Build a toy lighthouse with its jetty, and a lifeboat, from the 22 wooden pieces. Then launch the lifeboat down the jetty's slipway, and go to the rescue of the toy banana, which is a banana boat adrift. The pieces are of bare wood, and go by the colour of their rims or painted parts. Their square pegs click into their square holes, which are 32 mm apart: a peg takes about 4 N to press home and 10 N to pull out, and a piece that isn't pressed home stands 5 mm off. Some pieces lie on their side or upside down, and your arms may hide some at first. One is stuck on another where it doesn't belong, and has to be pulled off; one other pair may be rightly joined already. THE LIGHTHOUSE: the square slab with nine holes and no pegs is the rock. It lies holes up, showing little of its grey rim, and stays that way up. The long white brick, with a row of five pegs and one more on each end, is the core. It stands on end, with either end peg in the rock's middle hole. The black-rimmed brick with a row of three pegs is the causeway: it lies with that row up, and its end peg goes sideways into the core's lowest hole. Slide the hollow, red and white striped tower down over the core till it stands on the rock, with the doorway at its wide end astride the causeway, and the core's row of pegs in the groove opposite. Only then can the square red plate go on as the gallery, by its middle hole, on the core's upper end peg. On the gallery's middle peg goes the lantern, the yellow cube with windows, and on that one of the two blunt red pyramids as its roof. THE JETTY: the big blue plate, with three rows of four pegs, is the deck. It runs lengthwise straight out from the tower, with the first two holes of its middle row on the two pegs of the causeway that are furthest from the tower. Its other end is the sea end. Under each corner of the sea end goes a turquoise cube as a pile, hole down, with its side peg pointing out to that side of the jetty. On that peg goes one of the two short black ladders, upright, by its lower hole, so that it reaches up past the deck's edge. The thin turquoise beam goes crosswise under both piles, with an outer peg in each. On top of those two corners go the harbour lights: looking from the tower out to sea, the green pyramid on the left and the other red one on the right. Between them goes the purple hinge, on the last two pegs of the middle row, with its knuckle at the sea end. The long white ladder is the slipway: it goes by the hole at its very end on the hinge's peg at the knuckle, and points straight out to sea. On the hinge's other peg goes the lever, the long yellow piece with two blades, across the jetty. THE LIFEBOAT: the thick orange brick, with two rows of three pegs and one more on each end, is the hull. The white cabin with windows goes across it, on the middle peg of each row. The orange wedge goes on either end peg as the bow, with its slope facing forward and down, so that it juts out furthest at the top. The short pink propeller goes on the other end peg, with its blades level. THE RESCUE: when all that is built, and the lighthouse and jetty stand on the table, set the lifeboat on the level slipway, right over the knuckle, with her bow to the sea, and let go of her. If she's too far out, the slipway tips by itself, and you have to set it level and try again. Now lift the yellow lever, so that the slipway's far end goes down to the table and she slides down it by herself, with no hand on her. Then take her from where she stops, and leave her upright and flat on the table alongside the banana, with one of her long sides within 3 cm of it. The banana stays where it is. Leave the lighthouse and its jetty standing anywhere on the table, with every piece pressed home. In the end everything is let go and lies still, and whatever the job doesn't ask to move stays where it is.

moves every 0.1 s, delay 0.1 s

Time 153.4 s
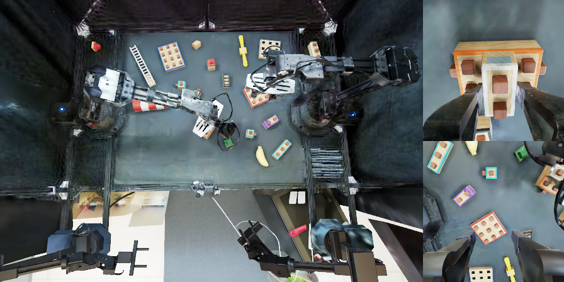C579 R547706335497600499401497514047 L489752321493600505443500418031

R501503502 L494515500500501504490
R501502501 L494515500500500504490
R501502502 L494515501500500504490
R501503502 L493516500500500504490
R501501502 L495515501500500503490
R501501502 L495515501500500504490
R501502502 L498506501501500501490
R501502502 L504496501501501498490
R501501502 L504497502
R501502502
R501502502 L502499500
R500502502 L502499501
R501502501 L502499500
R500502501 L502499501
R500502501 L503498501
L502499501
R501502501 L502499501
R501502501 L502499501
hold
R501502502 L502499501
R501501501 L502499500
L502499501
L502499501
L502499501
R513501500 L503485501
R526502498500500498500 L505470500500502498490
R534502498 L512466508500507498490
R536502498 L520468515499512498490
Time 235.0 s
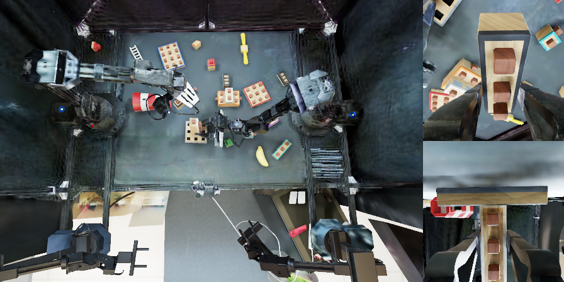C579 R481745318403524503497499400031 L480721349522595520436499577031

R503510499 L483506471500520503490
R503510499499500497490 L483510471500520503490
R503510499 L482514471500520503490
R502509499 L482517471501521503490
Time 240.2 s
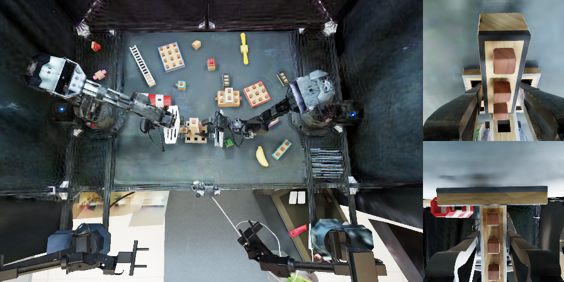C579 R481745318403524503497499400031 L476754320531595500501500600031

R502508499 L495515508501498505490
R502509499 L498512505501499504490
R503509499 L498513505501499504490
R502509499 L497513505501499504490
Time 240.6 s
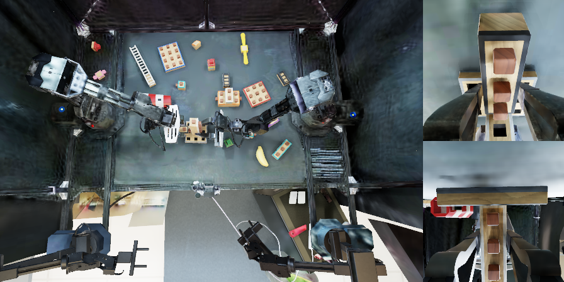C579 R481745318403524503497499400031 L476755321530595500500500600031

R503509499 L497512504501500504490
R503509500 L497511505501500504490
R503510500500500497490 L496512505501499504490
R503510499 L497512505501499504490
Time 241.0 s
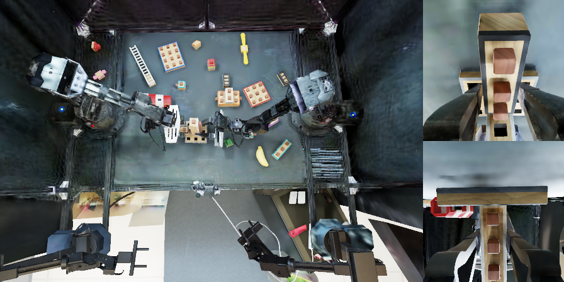C579 R481745318403524503497499400031 L476755321530595500500500600031

R503509499 L496512505502499504490
R503509500 L496512505502499504490
R502509499 L497512505501499504490
R502509499 L496512504501499504490
R503510500500500497490 L496512505501499504490
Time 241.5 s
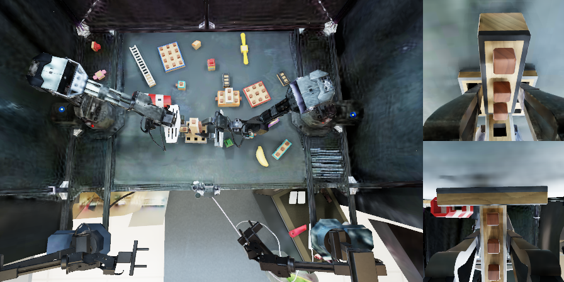C579 R481745318403524503497499400031 L476755321530595500500500600031

R503509500 L496513505501499504490
R503509499 L496512505501499504490
R503509499 L496511505502499504490
R503509498 L495514506502500504490
R503509499 L494517507502500504490
R503510499 L494518505502500504490
R503509500 L496516504502500504490
R503510499 L496516504501499504490
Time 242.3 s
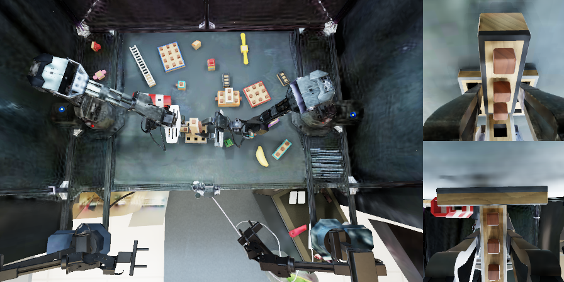C579 R481745318403524503497499400031 L477756321531595500501499600031

R503509500 L496515505502499504490
R503509500 L498514504502498504490
R503509499 L498514504502499504490
R502509499 L498513504501499504490
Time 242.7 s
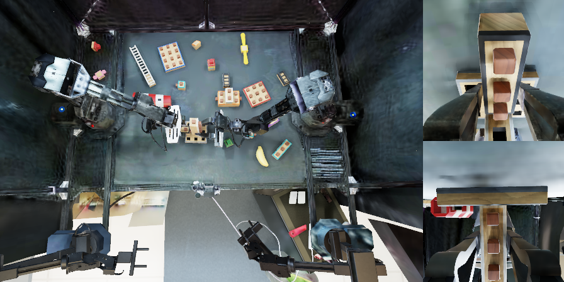C579 R481745318403524503497499400031 L477757321531595501500499600031

R503510498 L499514505501498504490
R503510499 L500512504501499504490
R502509499 L499513504501500505490
R502509498 L500513505501500504490
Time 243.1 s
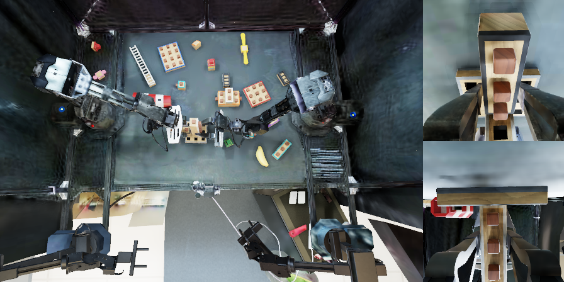C579 R481745318403524503497499400031 L478757321530595501500499600031

R503510499499500497490 L499513505501499504490
R503509499 L499514506501499504490
R503509499 L499513505501499504490
R502509499 L498513505501499504490
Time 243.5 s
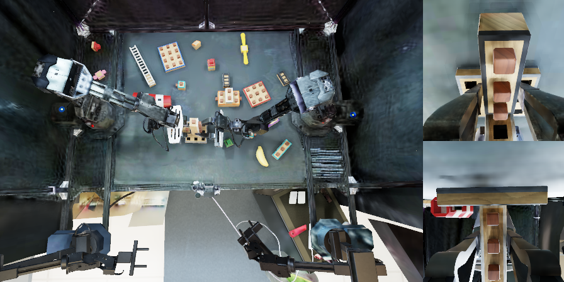C579 R481745318403524503497499400031 L478757321530595500500500600031

R503510498500499497490 L497514505502499503490
R503509499 L498513506502499503490
R502509499 L499512505501499503490
R502509500 L498513505501499503490
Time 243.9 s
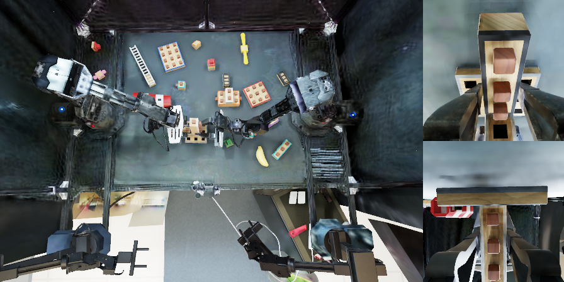C579 R481745318403524503497499400031 L479757321530595501500499600031

R502508498 L498513505501499503490
R503510500 L498513505501499503490
R502509499 L498513505501499503490
R502509498 L497513505501499503490
R503509500 L498513506501499503490
R503510500 L497514505501499504490
R501510505499501497490 L503509506501499502490
R500510510500502498490 L509504507501499499490
R500509508 L509504507
R499508509 L511502507501499499490
R498506511499503498490 L513499507501499498490
R498507511499503499490 L512500508
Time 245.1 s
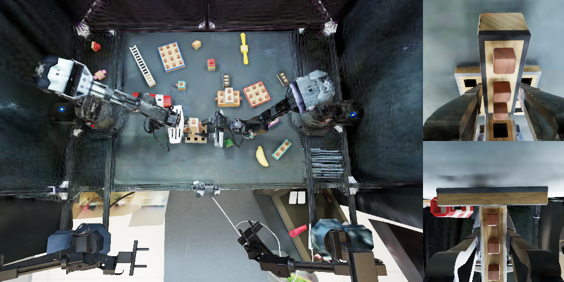C579 R481745318403524503497499400031 L479757321530595501500499600031

R498506510499503499490 L511501507
R498507510499503498490 L510501508
R498506510 L511500507
R498506510 L511500507
R499508510499502498490 L511500507501498498490
R499508509 L511500507
R499507510499503498490 L511501507
R500509508499502498490 L509503506
R500508506 L505506506501499500490
R501510504499501497490 L504506506501499501490
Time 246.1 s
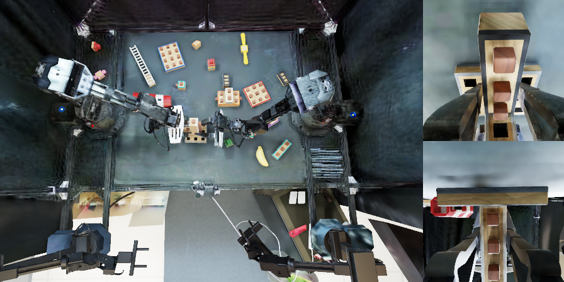C579 R481745318403523503497499400031 L479757321530595501500499600031

R502511503499501497490 L502509506
R504512501499500496490 L500510505501499503490
R504512500499500496490 L498512505502500503490
R503511500499500496490 L499511505501499503490
R504512501499500496490 L498512505501499503490
R504513501499500496490 L500510505501499503490
R504513501500500496490 L499511505501499503490
R504512502500501496490 L499511505501499503490
R504514502500501496490 L499511505502500503490
R504512502499501496490 L499511505501499503490
R503512501499500497490 L499511506501499503490
R504513502499500496490 L499511505501499503490
R504513502500500496490 L499511505501499503490
R504512501499501496490 L499511505501499503490
R504512500499500496490 L500510505
R504513501500500496490 L499511505502499503490
R503512501500500497490 L499511505
R504513502499501496490 L500510505
R503512501499500497490 L499511504
R504513501499500496490 L500511505
R503512502500500496490 L499511505
R504512501499500497490 L499511505
R504513501499500496490 L500511504
R504512500500500496490 L498511505
R504513500499500496490 L499511505
R504513501499500496490 L499511505
R503512501499500497490 L499511505
R504513501500500496490 L499511506
R503511501499501497490 L499511505
R504512502500501496490 L499511505
R504512501500500496490 L499511505
R503512501499500497517 L499511504
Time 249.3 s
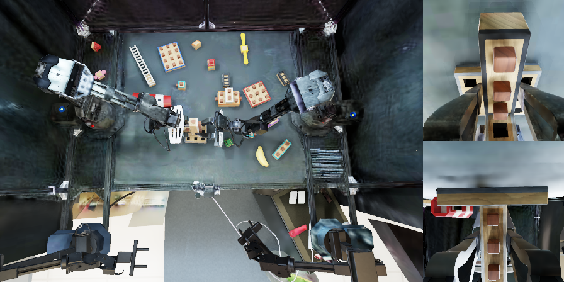C579 R481745318403524503497499400031 L479757321530596501500499600031

R503512500499500497517 L500510505
R504511501500500497513 L499511504
R502503502 L498511504
R502503502 L498511505
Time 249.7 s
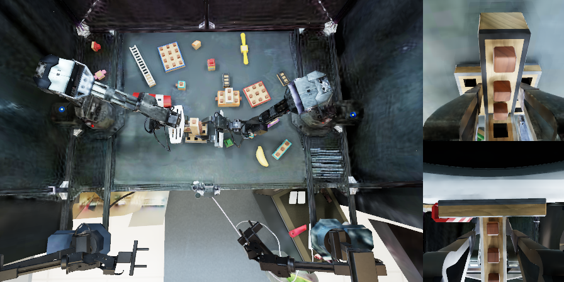C579 R482748318404526503497499400047 L480756321530595502500498600031

R502502502 L498511504
R502503503 L497511504501499503490
R514501503499501499500 L497511505501499503490
R526500504499502498500 L497511504501500503490
R529496490497498496500 L497512505501499503490
R527493474496493494500 L497511505501499503490
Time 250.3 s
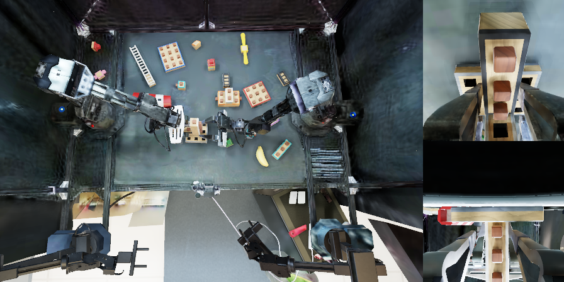C579 R488750319405530503497499400047 L480756321530595501500498600031

R521494472496492493500 L497511505501499503490
R520499469497491491506 L496512505501499504490
R520500467496490489506 L496512505501499504490
R516499471496491491500 L496512506501499504490
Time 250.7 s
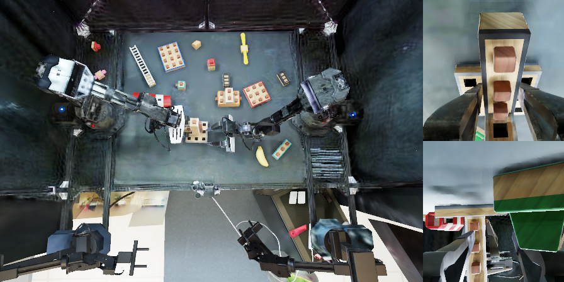C579 R495750308409540491507496400052 L480757321530595501500499600031

R519500471497490490500 L496503505501497503490
R522499470497490489500 L495495505502494503490
R521500472498491490500 L495493504502494503490
R524500473498491490500 L498493502501490501490
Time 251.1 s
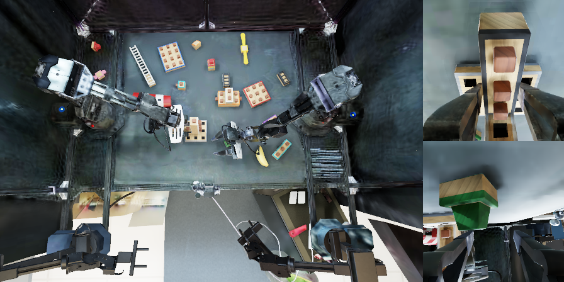C579 R501750297416551480519492402052 L479755322528596504495498600031

R527500473499490489500 L499495500501486501490
R525500477499491490500 L500497500501488501490
R528500477500491490500 L500499500501487502490
R532500478501490488500 L499501500502485503490
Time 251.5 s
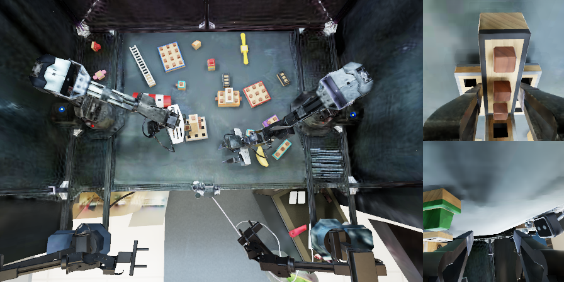C579 R509751289426561471528489405052 L478752323528596508479498598031

R529500480501491489500 L500501501502487502490
R531499483502491489500 L500502499502488502490
R535500484503490489500 L501502500502485502490
R531499486502492490500 L500503500502487502490
